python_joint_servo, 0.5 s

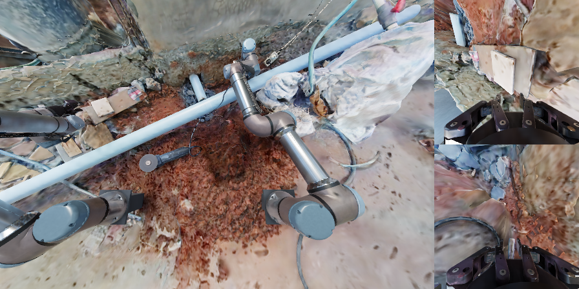R joints -73 -193 17 -79 79 103, 978 -329 209, 29 -13 -95, 96 7 28, 34. L joints 121 -40 106 -195 -117 -24, 603 813 311, 72 -8 -69, -48 66 -58, 50. Camera 136 -104 1029, 27 0 -96, 0 -100 0
right.servo_j([-1.280, -3.376, 0.293, -1.374, 1.373, 1.797])
right.gripper.move(0.034)
left.servo_j([2.119, -0.703, 1.847, -3.405, -2.036, -0.419])
left.gripper.move(0.050)

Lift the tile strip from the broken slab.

right.servo_j([-1.291, -3.344, 0.220, -1.322, 1.387, 1.836])
right.gripper.move(0.024)
